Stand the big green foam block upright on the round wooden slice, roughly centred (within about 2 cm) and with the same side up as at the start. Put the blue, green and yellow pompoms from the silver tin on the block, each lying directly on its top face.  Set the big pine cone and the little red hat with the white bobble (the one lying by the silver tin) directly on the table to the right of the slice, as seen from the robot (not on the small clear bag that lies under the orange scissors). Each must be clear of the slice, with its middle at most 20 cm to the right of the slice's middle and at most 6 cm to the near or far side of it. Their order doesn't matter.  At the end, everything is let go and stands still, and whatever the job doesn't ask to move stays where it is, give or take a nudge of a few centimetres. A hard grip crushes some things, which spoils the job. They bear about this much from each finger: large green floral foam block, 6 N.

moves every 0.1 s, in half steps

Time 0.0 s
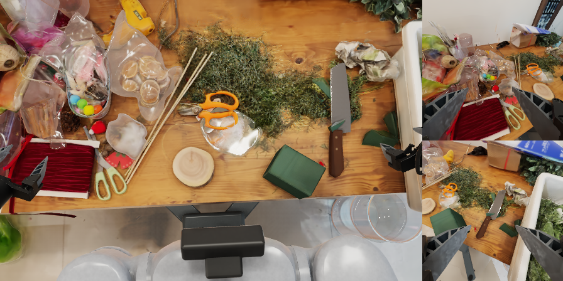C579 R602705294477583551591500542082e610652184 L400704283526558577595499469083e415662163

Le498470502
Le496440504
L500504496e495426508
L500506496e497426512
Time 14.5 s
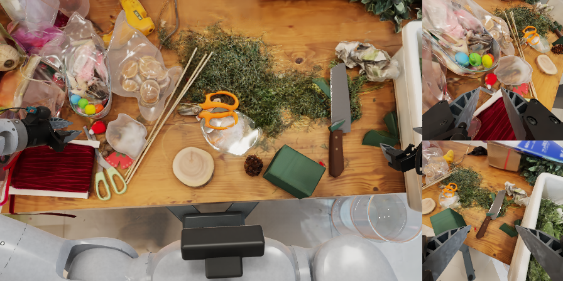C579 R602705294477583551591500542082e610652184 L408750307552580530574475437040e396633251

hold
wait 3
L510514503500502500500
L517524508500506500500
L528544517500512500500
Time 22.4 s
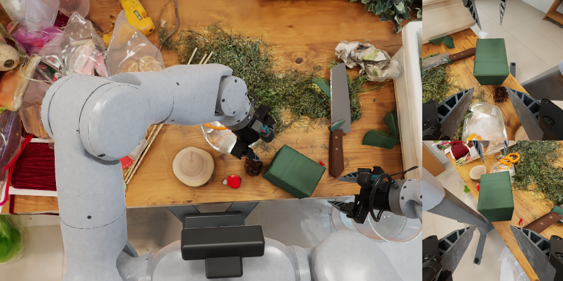C579 R575737267442580515550520584063e613646190 L534736291549582471448501415061e460624282

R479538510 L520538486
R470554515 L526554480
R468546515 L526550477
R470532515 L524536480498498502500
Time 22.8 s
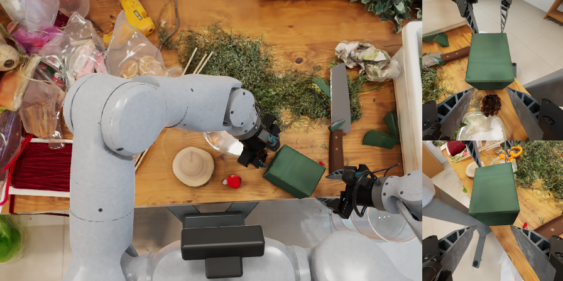C579 R569746269442580515550520584063e617649196 L539744288549582471448501414061e465629285

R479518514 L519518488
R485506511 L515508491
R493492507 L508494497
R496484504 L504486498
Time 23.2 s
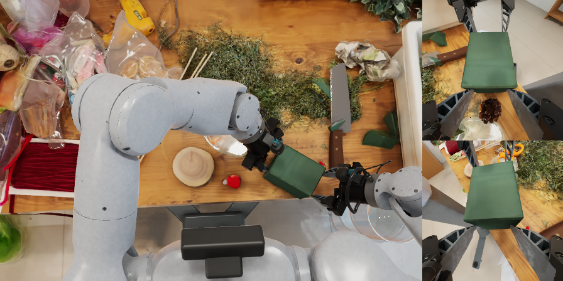C579 R567747271443581514550521584063e618651199 L541745286549582471449500414061e467630285

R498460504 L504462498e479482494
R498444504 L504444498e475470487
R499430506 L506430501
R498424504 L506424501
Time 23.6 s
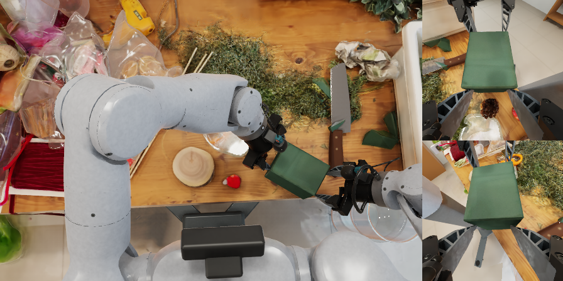C579 R567736270442580514550522584063e615649194 L541735286549582471449500414061e463624282

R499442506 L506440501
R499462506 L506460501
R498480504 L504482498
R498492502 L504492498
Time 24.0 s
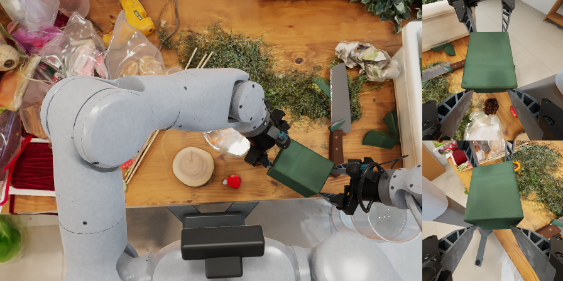C579 R567730271442581514550521584063e613648191 L541729287549582471449500414061e461620280

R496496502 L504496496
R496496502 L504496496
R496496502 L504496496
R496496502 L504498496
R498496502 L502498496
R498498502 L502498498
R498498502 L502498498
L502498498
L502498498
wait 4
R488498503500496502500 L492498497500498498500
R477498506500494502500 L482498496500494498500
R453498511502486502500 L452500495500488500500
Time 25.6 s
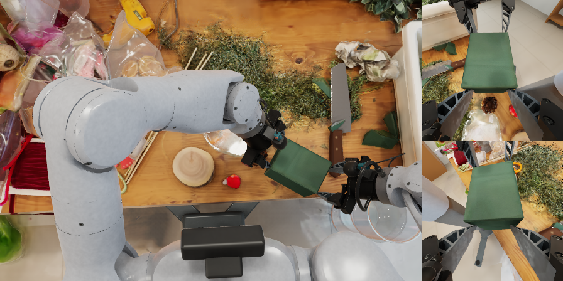C579 R564730272442580513548521585063e615649193 L538728286550582473452501412061e457618279

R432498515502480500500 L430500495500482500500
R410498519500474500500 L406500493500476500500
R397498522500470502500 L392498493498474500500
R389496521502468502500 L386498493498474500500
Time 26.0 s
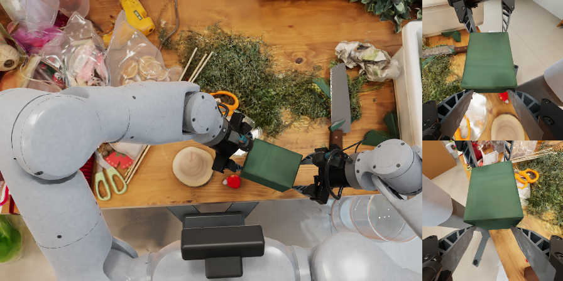C579 R547730276441580503533521592063e621654209 L519728286554582482467501406061e444613273

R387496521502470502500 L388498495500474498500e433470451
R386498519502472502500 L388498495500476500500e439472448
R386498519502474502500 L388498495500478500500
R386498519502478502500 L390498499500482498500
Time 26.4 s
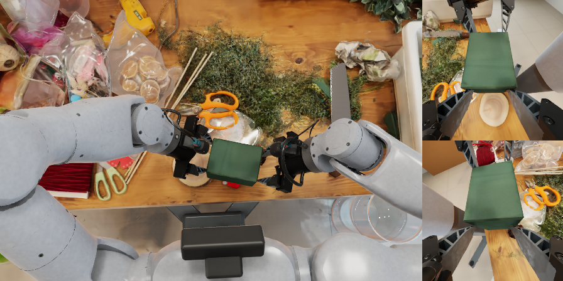C579 R526730280441580493518521596063e623662236 L496728285556582491482501402061e430609263

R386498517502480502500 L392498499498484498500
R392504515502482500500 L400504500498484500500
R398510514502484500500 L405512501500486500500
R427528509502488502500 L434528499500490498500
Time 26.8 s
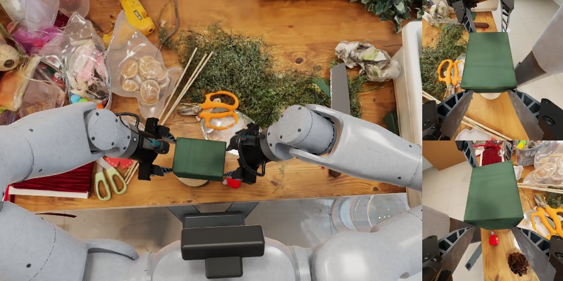C579 R506731283442580488509520598063e616669260 L476730285556583496491501400061e421609256

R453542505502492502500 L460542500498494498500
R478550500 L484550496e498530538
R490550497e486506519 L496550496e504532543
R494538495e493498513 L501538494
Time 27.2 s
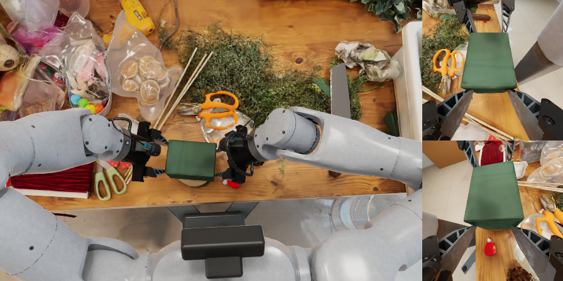C579 R502741283442580487506520598063e612672266 L472739285556582496493500400061e419614261

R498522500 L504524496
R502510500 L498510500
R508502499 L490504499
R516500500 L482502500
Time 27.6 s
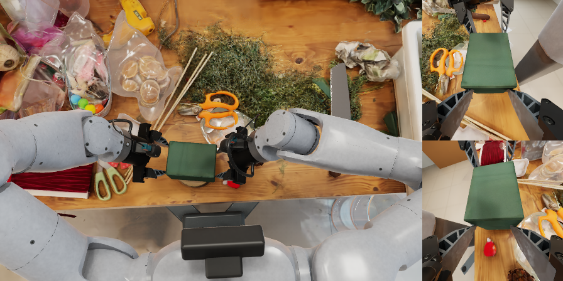C579 R503742283441580487505520598063e612672266 L472741285558581496493500400061e418616263

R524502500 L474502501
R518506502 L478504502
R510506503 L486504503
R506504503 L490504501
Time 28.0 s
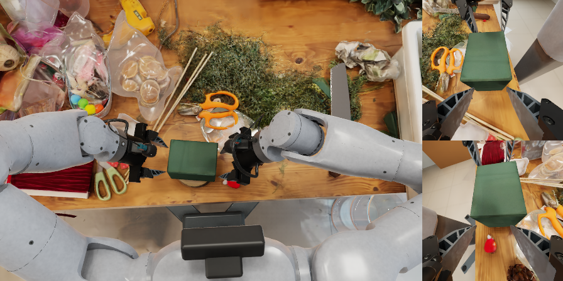C579 R505742283441579487505520598063e613671264 L470741285558581496493500400061e418616262

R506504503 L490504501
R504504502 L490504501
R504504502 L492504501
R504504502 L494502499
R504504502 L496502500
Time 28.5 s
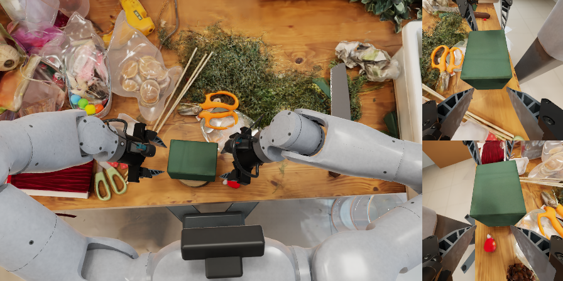C579 R505743283441580487506520598063e613671264 L469741285557582496493500400061e418616262

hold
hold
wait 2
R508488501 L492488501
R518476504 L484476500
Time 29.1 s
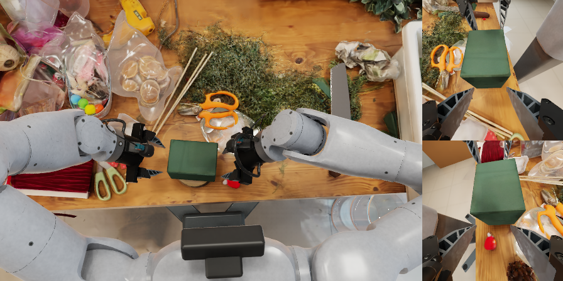C579 R507742283441580486506521598063e615670262 L467740285557582496493500400061e418615261

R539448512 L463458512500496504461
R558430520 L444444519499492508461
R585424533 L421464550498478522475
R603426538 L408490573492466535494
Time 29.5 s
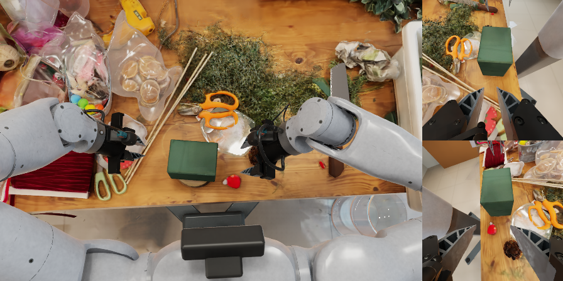C579 R520729285442580484504522597063e620664251 L455733291548588499505496400023e420609255

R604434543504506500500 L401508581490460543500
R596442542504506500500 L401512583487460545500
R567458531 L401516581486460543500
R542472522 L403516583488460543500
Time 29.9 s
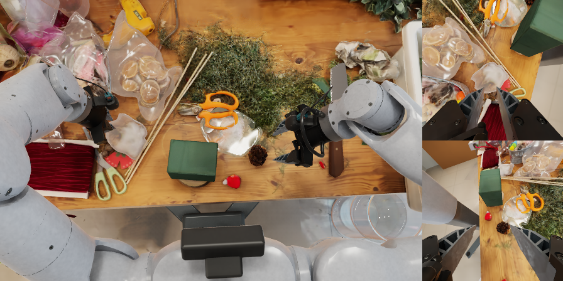C579 R536719291441580486506521598063e623661240 L433735308518598500538493408023e429609263

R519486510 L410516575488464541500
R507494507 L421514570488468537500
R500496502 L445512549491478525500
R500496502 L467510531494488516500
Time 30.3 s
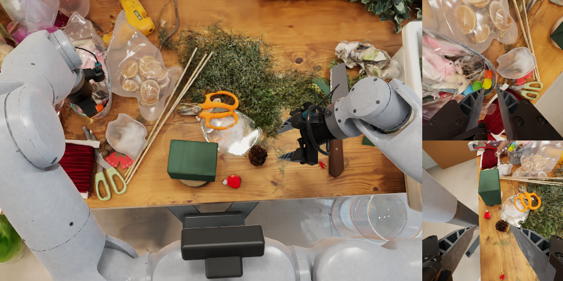C579 R538718291441580487506521598063e624661239 L419737320497600495556498417023e436615273

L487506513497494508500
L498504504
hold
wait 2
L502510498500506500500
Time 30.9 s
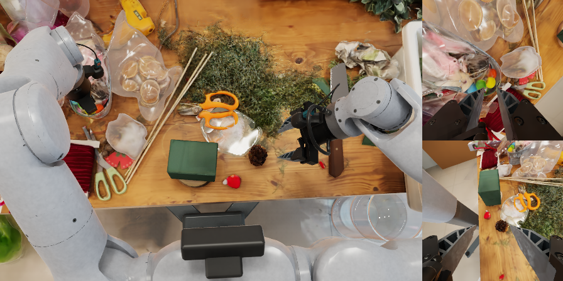C579 R538718292441580487506521598063e624661239 L418738321493600494558499418023e437617275

L500516498498512500500
L500528496498518500500
L498538498498524500500
L500538496498516500500
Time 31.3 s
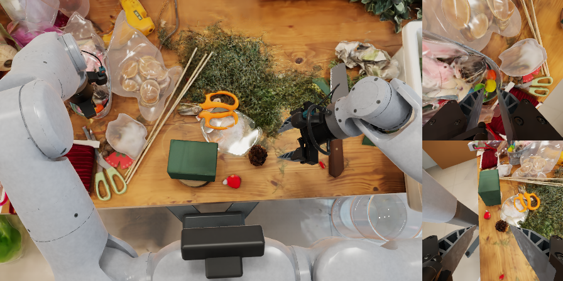C579 R538718292441580487506520598063e624661239 L417744321493600494547498412023e437620277

L500534498
L500526500
L498522498
L500512500500502500488
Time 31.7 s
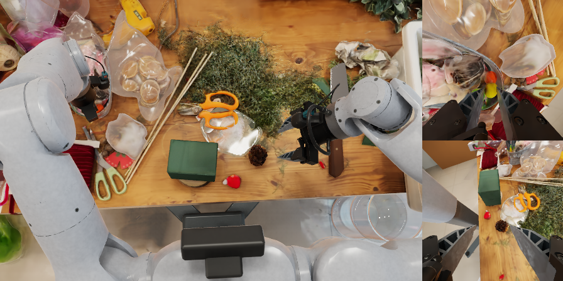C579 R538718292441580487506520598063e624661239 L417749320492599493546498411021e436623279

L502506500500502500488
L502502502500500500493
L502500502500500498493
L502500502500500498493
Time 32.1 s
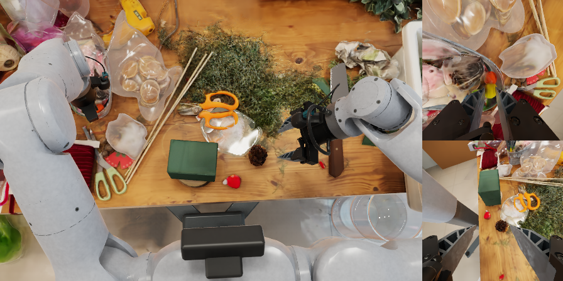C579 R538718292441580487506520598063e624661239 L417749320492599493545497411018e436623279

hold
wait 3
L506488503500500500508
L514476503
L527456507
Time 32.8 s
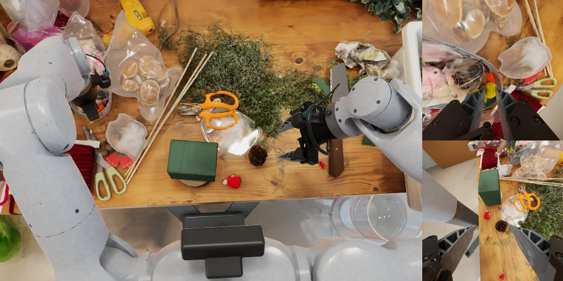C579 R538718292441580487506520598063e624661239 L419746320493599493545497411018e437621278

L538444504
L568450487502504498500
L594464467504506498500
L609470453504506496500
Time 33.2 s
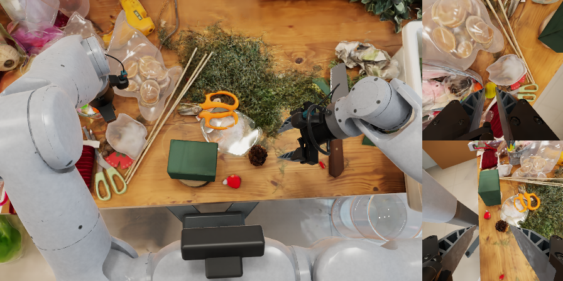C579 R538718292441580487506520598063e624661239 L434738316494600495544498410018e443612272

L614468449502506496500
L614468447502506498500e556454459
L614470449504508498500e560458458
L610470449504508498500
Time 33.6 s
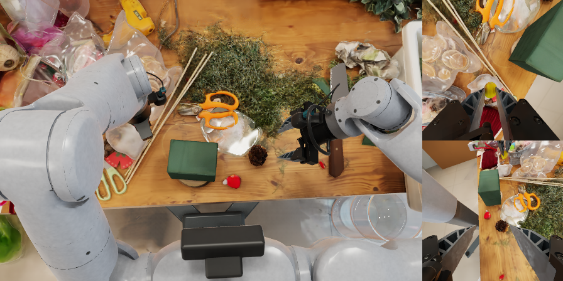C579 R538718292441580487506520598063e624661239 L458732306497600497541498409018e453604264

L610470449504508498500
L612472449504508498500
L612472449504508498500
L607474450504508498500
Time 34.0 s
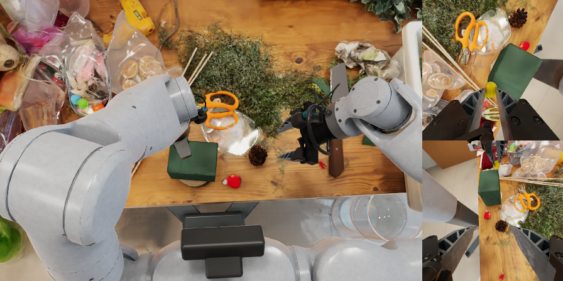C579 R538718292441580487506520598063e624661239 L481727295499600499537499407018e462599256

L605478452504508498500
L578502464502506498500
L553526475502506500500
L524536484
